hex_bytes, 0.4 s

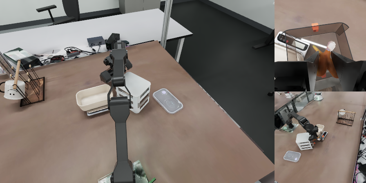R -134 606 678, -30 86 41, 74 -6 67, 24. Camera 736, 0 74 67, 100 0 0

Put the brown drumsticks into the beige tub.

88480077E7C38657CBC9C
